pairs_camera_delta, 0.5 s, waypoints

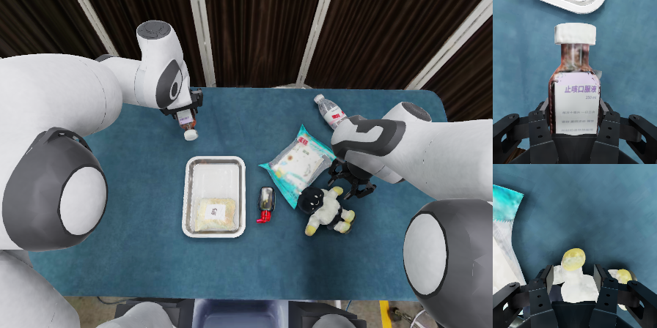R 285 75 857, -24 58 78, 72 65 -25, 50. L -194 -162 890, -1 36 93, -95 28 -12, 50. Camera 868, 1 -36 -93

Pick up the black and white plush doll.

R: position x=+1 y=+4 z=+17 rotation rx=+0.3 ry=-0.6 rz=+0.3 grip=-44 | L: position x=+26 y=+48 z=-18 rotation rx=+0.0 ry=-7.9 rz=-19.8 grip=-39
